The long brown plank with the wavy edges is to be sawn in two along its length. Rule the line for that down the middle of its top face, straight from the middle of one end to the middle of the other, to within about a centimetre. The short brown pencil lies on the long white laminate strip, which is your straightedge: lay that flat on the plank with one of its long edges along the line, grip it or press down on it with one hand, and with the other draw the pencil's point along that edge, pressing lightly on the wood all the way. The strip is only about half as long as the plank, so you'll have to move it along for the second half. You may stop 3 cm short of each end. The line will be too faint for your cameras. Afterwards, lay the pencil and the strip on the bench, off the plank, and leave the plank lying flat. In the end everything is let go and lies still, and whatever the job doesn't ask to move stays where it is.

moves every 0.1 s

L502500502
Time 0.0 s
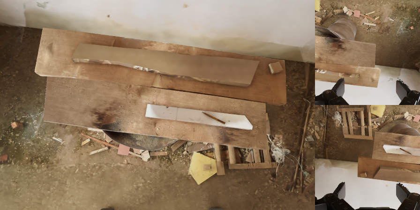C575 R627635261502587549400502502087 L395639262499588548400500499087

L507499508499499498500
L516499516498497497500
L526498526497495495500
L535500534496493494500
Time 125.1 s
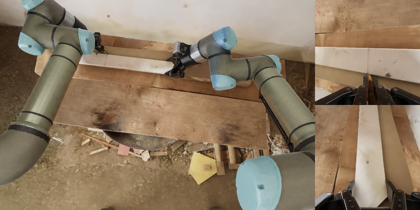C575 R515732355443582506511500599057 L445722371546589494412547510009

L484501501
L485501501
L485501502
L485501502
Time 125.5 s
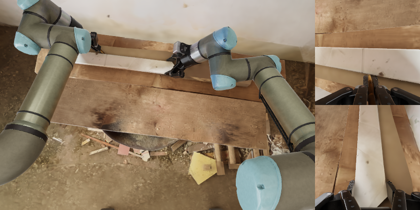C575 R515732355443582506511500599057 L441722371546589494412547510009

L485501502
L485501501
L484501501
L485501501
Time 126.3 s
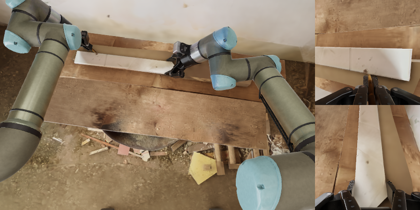C575 R515732355443582506511500599057 L432722372546588494412547510009

L484502501
L485501501
L484501501
L484501501
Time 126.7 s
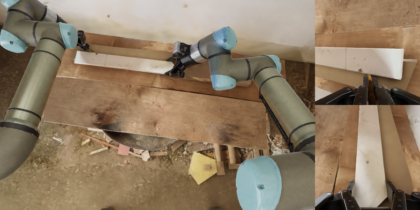C575 R515732355443582506511500599057 L428721373546589494412547510009

L485501501
L486501501
L486501501
L485501501
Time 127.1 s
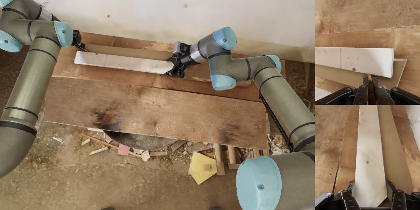C575 R515732355443582506511500599057 L424721373546589494412547510009

L486501501
L487501501
L487502501
L489502501
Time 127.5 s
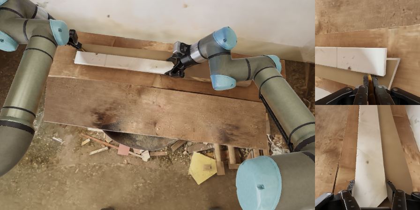C575 R515732355443582506511500599057 L421721373546588494412547510009

L489502500
L489502500
L489501500
L490501501
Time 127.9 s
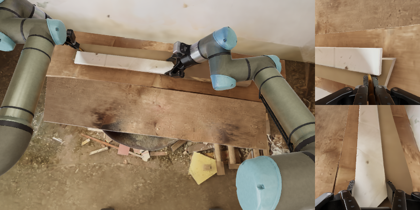C575 R515732355443582506511500599057 L418721374546589494412547510009

L491501500
L492501500
L493501500
L492501500
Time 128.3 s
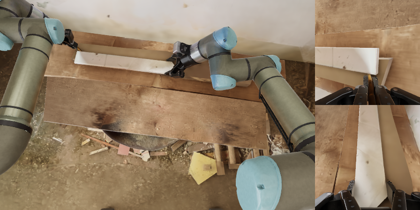C575 R515732355443582506511500599057 L417721374546589494412547510009

L493501500
L493501500
L494501500
L494502500
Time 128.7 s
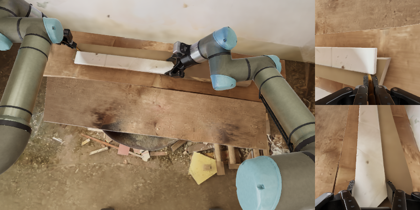C575 R515732355443582506511500599057 L416721374546589494412546510009

L494502500
L493501500
L493501500
L493501500
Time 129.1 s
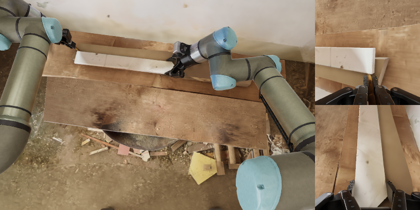C575 R515732355443582506511500599057 L415721374546589494412546510009

L494501500
L493501500
L494501500
L494502500
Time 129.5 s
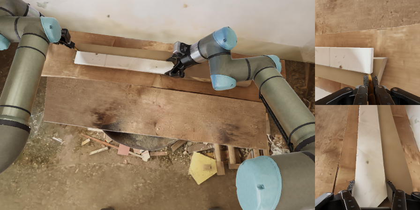C575 R515732355443582506511500599057 L414721374546589494412546510009

L496502500
L496501500
L496501500
L496501500
L500500500
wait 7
L499494499
L499488497
L498483496
L498479497
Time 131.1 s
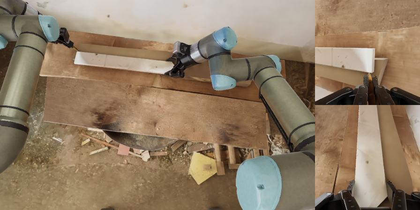C575 R515732355443582506511500599057 L413718373546589494412546509009

L498481497
L498480497
L498480497
L497480497
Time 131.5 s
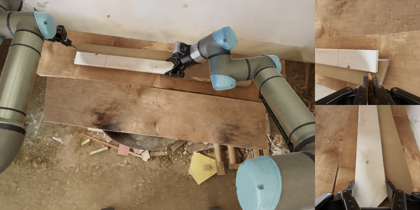C575 R515732355443582506511501599057 L413712372546589494412546509009

L497480497
L496480497
L496480497
L496480497
